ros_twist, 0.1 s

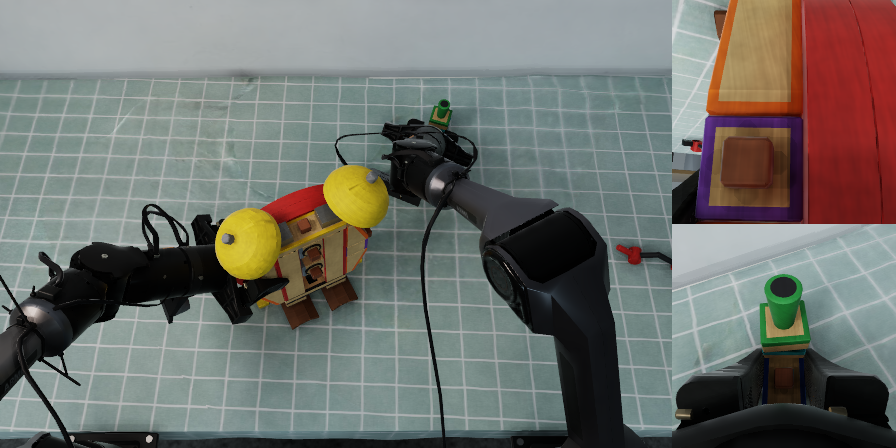R 516 -158 18, 65 -28 -70, -40 -92 -1, 31. L 252 91 133, 32 -70 -63, 90 44 -2, 61. Camera -7 -3 852, 40 0 -92, 1 -100 0

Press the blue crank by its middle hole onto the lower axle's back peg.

right_twist: {linear: {x: 0.000, y: 0.000, z: 0.000}, angular: {x: 0.00, y: 0.00, z: 0.00}}
right_gripper: {position: 0.000}
left_twist: {linear: {x: 0.059, y: 0.005, z: -0.001}, angular: {x: -0.01, y: -0.04, z: 0.38}}
left_gripper: {position: 0.020}
